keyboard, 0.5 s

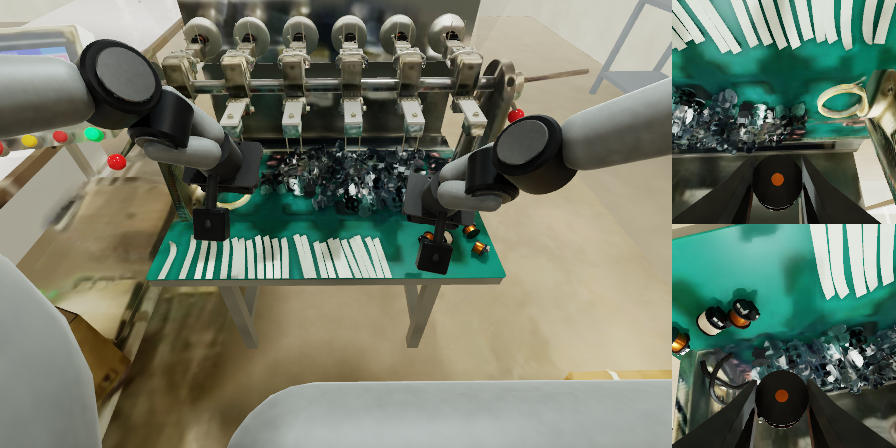R 146 401 411, -4 87 50, -98 -13 15, 30. L -156 341 423, 4 86 50, -100 -1 8, 29. Base. Camera 534, -1 71 70, 100 1 0

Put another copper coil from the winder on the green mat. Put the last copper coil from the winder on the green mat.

R> d22 f7 w1 i1 e1 l2 x30 L> d18 f6 s1 e1 x29
